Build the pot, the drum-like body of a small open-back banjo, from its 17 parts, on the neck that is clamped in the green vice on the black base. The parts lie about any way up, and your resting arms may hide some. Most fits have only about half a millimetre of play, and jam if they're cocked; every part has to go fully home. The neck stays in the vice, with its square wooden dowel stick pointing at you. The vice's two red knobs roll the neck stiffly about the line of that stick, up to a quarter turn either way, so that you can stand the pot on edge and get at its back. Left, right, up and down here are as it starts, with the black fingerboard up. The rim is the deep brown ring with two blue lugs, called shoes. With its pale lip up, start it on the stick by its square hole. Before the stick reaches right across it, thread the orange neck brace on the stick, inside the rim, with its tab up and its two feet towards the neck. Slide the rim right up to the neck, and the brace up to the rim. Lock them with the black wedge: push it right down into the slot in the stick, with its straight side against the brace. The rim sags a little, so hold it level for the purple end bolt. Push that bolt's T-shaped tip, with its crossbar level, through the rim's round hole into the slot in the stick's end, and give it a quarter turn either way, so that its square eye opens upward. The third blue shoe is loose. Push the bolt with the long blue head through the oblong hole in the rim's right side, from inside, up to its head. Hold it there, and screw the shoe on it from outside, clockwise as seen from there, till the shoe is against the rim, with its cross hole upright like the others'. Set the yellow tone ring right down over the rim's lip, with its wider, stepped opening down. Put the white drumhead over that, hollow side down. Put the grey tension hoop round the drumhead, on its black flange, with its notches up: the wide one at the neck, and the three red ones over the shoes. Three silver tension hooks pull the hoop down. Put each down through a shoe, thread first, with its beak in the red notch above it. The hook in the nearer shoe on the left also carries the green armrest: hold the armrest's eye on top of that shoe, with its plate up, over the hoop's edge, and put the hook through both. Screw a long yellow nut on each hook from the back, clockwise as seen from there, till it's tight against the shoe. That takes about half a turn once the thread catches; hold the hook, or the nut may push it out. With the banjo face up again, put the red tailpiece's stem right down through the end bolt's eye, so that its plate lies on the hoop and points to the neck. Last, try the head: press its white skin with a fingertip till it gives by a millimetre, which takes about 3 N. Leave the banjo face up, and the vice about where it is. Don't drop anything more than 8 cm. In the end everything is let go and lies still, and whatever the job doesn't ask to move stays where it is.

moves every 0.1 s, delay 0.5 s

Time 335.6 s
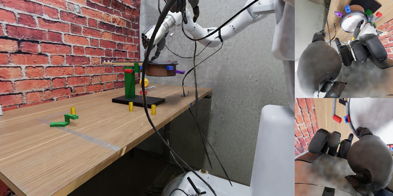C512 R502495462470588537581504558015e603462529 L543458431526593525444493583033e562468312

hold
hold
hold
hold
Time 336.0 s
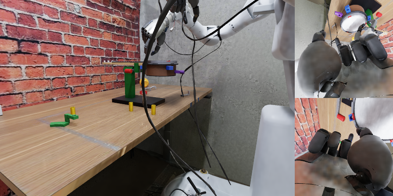C512 R502489462469588537581505558015e601459529 L543458431526593525444493583033e562468312

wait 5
R504488507497504499500
R508475514495508499500
R506477514496507500500
R510489519495510500500
R515497526493514498500e529500515
R519502532491517498515e537500516 L492497511505506497500
R519504533492517498515 L483494522509512495500
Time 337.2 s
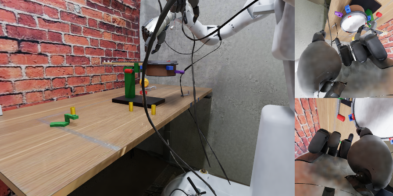C512 R504485464472590535584505553015e603458530 L543458431526593525444493583033e562468312

R520507531492516498508 L477494527509514494500
R519508529492516499500 L477494529508515495500
R513507519495510499500 L484497519505510497500
R513508517496509499500 L482498519503509500500
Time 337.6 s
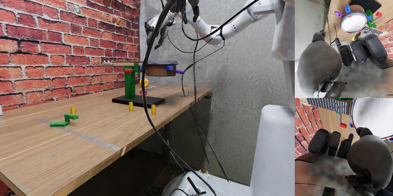C512 R507481472479593531592508539019e610458534 L543458432527593526446492584033e560467313

R515508520495512499500 L481495526504513501500
R514508520496511499500e526495505 L480496523502510502500e460496533
R514509518496511499500e525494504 L478497524501511503500e458523548
R516510521496512499500 L480491532502513505500
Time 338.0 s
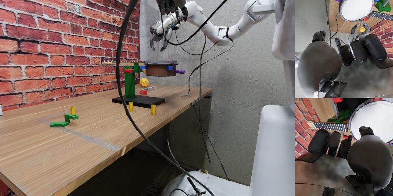C512 R514483484487596525598509517029e624459538 L536455442538587531462484591033e546459317

R515511518496511499500 L483490529501512506500
R515513518496511499500 L483490529500511507500
R517515518495513499500 L480490530499510509500
R516515517496511498500 L483491528499509508500
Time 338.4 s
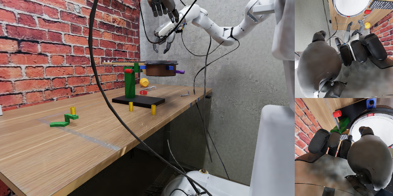C512 R519485492491597521600508501029e633459539 L529455449541587528476481595033e532452327

R517518516496511498500 L482490528497508510500
R518520518495514499500 L479492529495508512500
R517519514496511498500 L484490524497506510500e484467536
R518521513496511498500e519507493 L485491523496504510500e488461529
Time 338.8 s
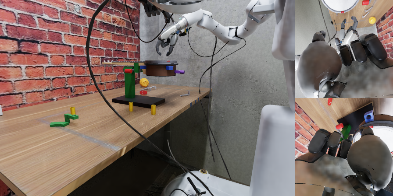C512 R524489500495599516598507484029e642457540 L522452460538590521493480598033e518458349

R519522517495513499500e522508492 L481494523493504513500
R518522514496511499500 L486494521494503511500
R519523513497511498500 L494494511498501505500
R520524515497513499500 L498498503e498482497
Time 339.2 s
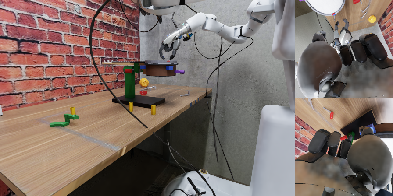C512 R530495508500600510594504466029e651456539 L514450471527595514507484598033e510452369

R520523514497511499500e518509491 Le498482492
R521525513497511499500e519513488 L498501499
R522527514497513499500
R522528514497512499500
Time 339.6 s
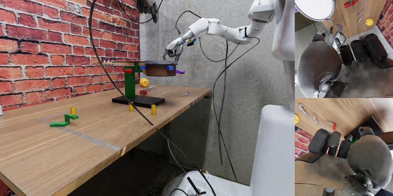C512 R537503514502600504587500451029e658458537 L509447478515599506513492599033e507440381

R522526513498511500500 Le499490497
R524528515499512500500e520517484 Le499488496
R525530514499512500500e519521481
R518523506498507499500
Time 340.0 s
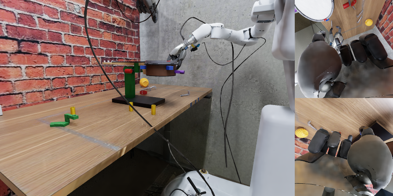C512 R544511521502600500577498437029e665460534 L508447479514599506513492599033e506435379

R516523507500506499500
R515523511501508501500
R518528510500508500500e513516484
R516525506500506499500e511514485 Le500492498
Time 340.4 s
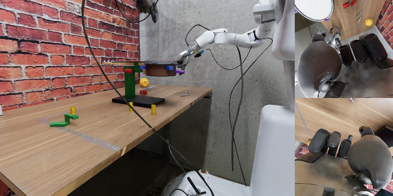C512 R551520528501600498566498425029e671464529 L508447479514599506513492599033e506433378

R510521503500504500500 Le500491498
R506518501
R505517499
R503513500
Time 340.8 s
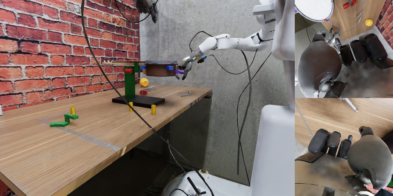C512 R557528532500600499557499418029e676469525 L508447479514599506513492599033e506433378

R502511500
R502509500500501500500
R502509499
R502509499
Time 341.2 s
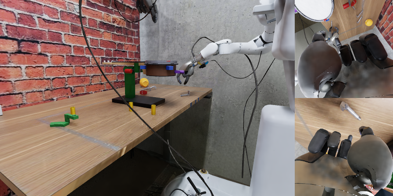C512 R561536534499600499553499415029e679473520 L508447479514599506513492599033e506431377

R501508500
R501505499
R501503499
hold
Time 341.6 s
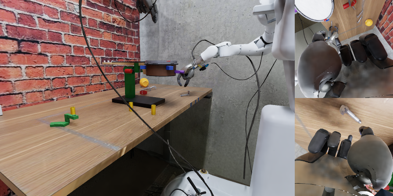C512 R561540534500600498553499415029e680474519 L508447479514599506513492599033e506431377

hold
hold
hold
R500485499
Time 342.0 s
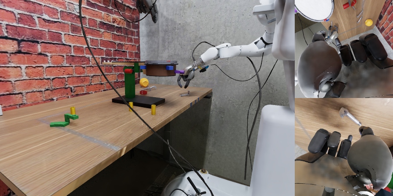C512 R562542534500600498552499415029e680475519 L508447479514599506513492599033e506431377

R500469500
R503460502494504499500
R508460504488508498500
R509464507486509499500
R508468509486509500500
R510475508485510500500
R510477509485510500500e499507497
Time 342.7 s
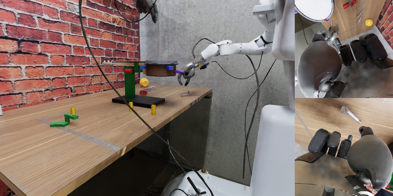C512 R563535534501600496551496414029e680473520 L508447479514599506513492599033e506431377

R510477508485510500500
R510478508484510501500
R505485507491507501500
R501493506498503501500
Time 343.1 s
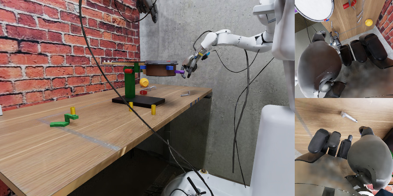C512 R568523535502596472539473412029e680471521 L508447479514599506513492599033e506431377

R499498500
hold
hold
hold
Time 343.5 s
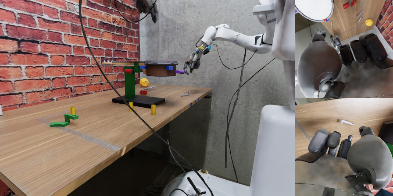C512 R571517536499589455529457415029e680472521 L508447479514599506513492599033e506431377

R496497499505497500500 L505500500498500507500
R492494498509494500500 L509501500497499514500
R488507497513492501500 L513498501498500518500
R487522496515491502500 L513498501499500518500
R489535491515490501500 L513498501500500518500
R491538489514491500500 L513499500501500518500
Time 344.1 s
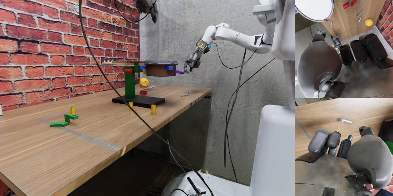C512 R571515537498589455529457414029e679472521 L508448479512599505513493599033e506430377

R493538489513492499500 L512498500501500516500
R494534491511493499500 L510498500502500514500
R496528493509494499500 L508499500502500511500
R498516496505497499500 L505499500501500506500
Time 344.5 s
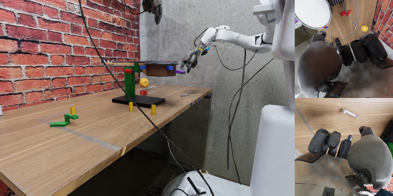C512 R566519538499597474538476411029e679472521 L512448479489599502512500599033e506427373

R499513497503499500500e499508495 L503500500
R498512500e500509493
R500515498501499500500
R500512499
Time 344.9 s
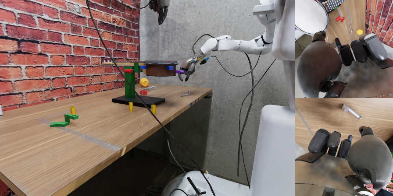C512 R563531536500600492548493412029e680473519 L515448479468595503512501599033e506426370

R500509500
R500509499501500500500
R499508500
R499508499501499500500
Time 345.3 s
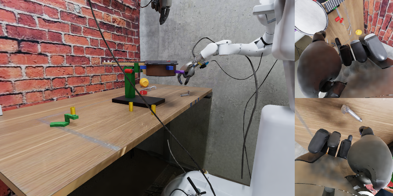C512 R562536535500600497549497413029e679476518 L516448479465594504512501599033e506426369

R500506500
R500503500
hold
hold
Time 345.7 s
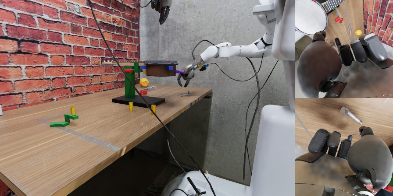C512 R562541535500600498550498413029e680477517 L516448479465594504512500599033e506426369

hold
hold
R500511500
R500520500501499500500
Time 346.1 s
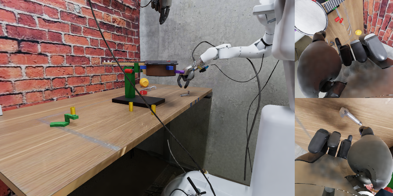C512 R562542535500600499551499414029e679478517 L516448479465594504512500599033e506426369

R501520499
R501516499
R501514499
R500513500500499499500
R500510500
R500508500
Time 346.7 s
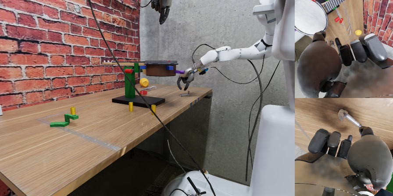C512 R562546535500600499551500414029e680479515 L516448479465594504512500599033e506426369

R500507500
R500508500
R500507500
R499505500500499500500
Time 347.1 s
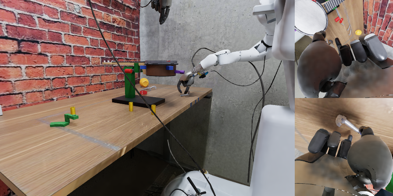C512 R562552534501600499552499415029e679481514 L516448479465594504512500599033e506426369

R499502500
hold
hold
hold
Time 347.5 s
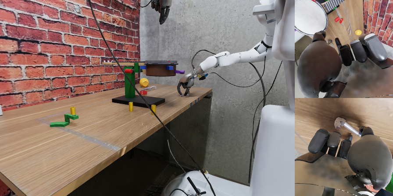C512 R562555534501600500552499415029e679482513 L516448479465594504512500599033e506426369

R500500501500500501469
R500500501500500501469
R501500501500500500493
hold
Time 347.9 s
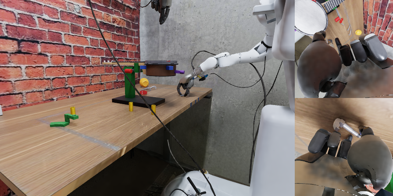C512 R562556534501600500553499415029e679482513 L516448479465594504512500599033e506426369

hold
hold
R500501500
R500502500
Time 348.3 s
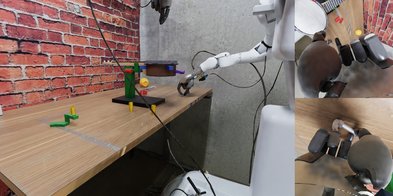C512 R562556534500600500553500415006e680482513 L516448479465594504512500599033e506426369

R500503500
R501503500
R501503499
R501503499
R501503499
R502503499
R502503499
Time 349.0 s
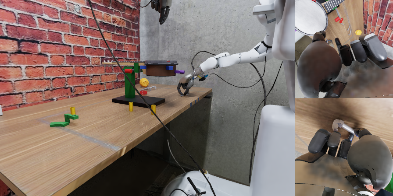C512 R561556534499600500553500415006e680482513 L516448479465594504512500599033e506426369

R501503499
R501503499
R502503499
R502503499
R502503499
R502503499
R502503499
R502503499
R502487499
R502471499
R494456498503497501498
R488451497506494503498
R484458493510490504498
R481463492513487505498
R481471487513486505498
R480473488513486505498
